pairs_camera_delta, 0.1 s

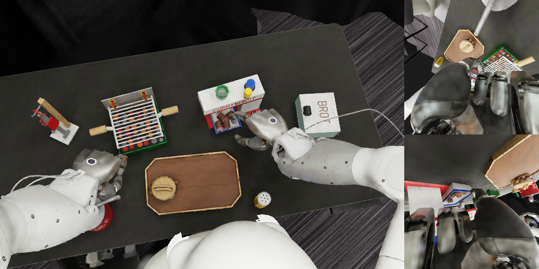R 102 -14 1064, -50 11 86, 14 99 -5, 31, tips -42 -81 200, -39 -121 200, -17 -80 100, 3 -81 94, 21 -87 83. L -200 103 895, 13 32 94, 0 -95 32, 0, tips -27 99 189, -28 104 190, -12 79 100, 8 81 93, 26 87 83. Camera 1070, 0 -30 -95

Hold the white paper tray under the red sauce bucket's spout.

R: position x=+1 y=+0 z=+0 rotation rx=-0.1 ry=+0.0 rz=+0.0 grip=-1 thumb thumb_x=+0 thumb_y=+1 thumb_z=+0 index index_x=+0 index_y=-1 index_z=+0 ring ring_x=+0 ring_y=+0 ring_z=+0 | L: position x=-29 y=+25 z=-5 rotation rx=-1.7 ry=+0.7 rz=+6.3 grip=+1 thumb thumb_x=+0 thumb_y=+0 thumb_z=+0 middle middle_x=+0 middle_y=+0 middle_z=+0 little little_x=+0 little_y=+0 little_z=+0
